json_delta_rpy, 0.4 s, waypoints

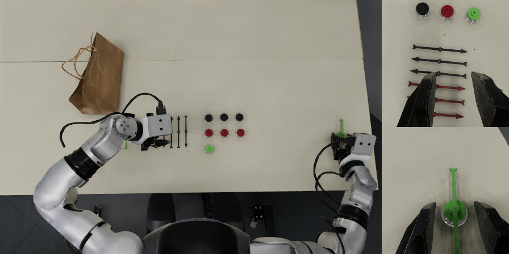R 265 -427 15, 81 -9 -58, -12 -99 -1, 37. L 270 71 83, 3 -59 -81, -100 -9 3, 33. Camera 149 7 860, 18 0 -98, -2 -100 0

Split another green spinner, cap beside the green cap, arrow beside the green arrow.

{"right": {"position": {"x": -0.1, "y": 1.8, "z": -2.1}, "rotation": {"roll": 0.1, "pitch": 0.2, "yaw": 0.0}, "grip": 0.41}, "left": {"position": {"x": 0.2, "y": 0.2, "z": -0.1}}}
